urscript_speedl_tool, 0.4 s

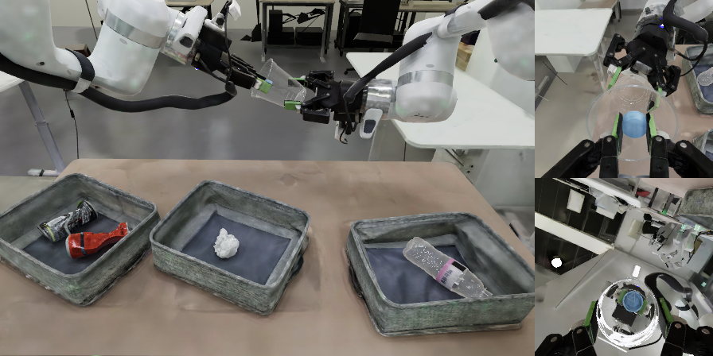R 54 275 716, -98 2 20, -17 43 -89, 67. L -4 253 709, 87 49 7, 8 -1 -100, 29. Camera 553, 1 59 81, 100 -1 0

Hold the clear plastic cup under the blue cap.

speedl(in_tool([0.000, 0.000, 0.000, 0.00, 0.00, 0.00]), a=5) # right
rq_move(175) # right
speedl(in_tool([-0.002, -0.001, 0.017, 0.00, 0.00, 0.01]), a=5) # left
rq_move(130) # left
